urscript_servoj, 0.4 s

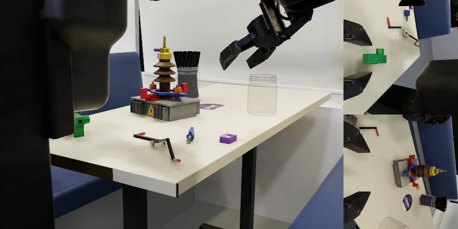R joints -63 -122 81 -139 -65 4 40, 314 -265 202, 36 71 -61, 89 -46 0, 83. L joints -45 93 -90 -121 30 -27 -54, 133 169 70, -33 -80 -50, -92 38 -1, 59. Camera -680 -699 297, 83 53 -21, 54 -84 0
servoj([-1.0910, -2.1324, 1.4141, -2.4244, -1.1288, 0.0652, 0.6976]) # right
rq_move(58) # right
servoj([-0.7880, 1.6198, -1.5649, -2.1158, 0.5169, -0.4657, -0.9511]) # left
rq_move(116) # left

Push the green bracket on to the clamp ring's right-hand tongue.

servoj([-1.0901, -2.1359, 1.4152, -2.4271, -1.1304, 0.0682, 0.6996]) # right
rq_move(55) # right
servoj([-0.7834, 1.6003, -1.5664, -2.1087, 0.5102, -0.4581, -0.9536]) # left
rq_move(130) # left
